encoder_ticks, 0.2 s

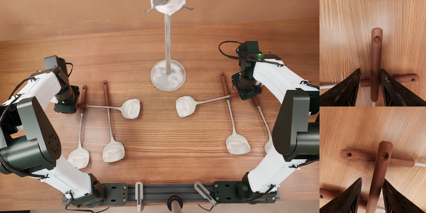R joints 0 113 73 -46 15 69, 365 -296 32, 7 -23 -97, -94 -33 1, 39. L joints 16 111 67 -43 -13 -69, 321 380 42, 0 25 -97, 100 -7 -1, 38. Camera 50 10 786, 33 3 -94, -2 -100 -4
2043,3333,2880,1520,2216,2834,39,2228,3306,2810,1553,1905,1262,38

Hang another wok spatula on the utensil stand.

2063,3333,2897,1480,2238,2928,38,2228,3306,2810,1553,1905,1262,38
